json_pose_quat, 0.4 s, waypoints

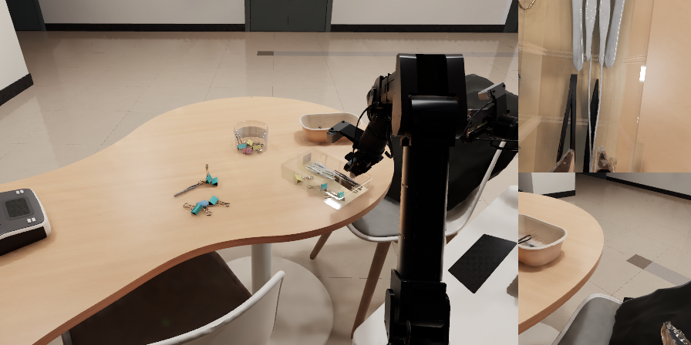R 248 -315 132, 99 -9 -13, -8 -99 6, 88. L 338 -9 46, 34 -4 -94, 7 -100 6, 14. Camera -119 709 565, 63 -56 -53, -66 -75 0
{"right": {"position": [0.248, -0.315, 0.132], "rotation": [0.050, 0.752, -0.012, 0.657], "gripper": 0.088}, "left": {"position": [0.338, -0.009, 0.046], "rotation": [0.026, 0.984, 0.041, 0.172], "gripper": 0.014}}

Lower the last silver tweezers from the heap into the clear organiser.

{"left": {"position": [0.370, 0.044, 0.083], "rotation": [0.017, 0.979, -0.078, 0.186], "gripper": 0.020}}
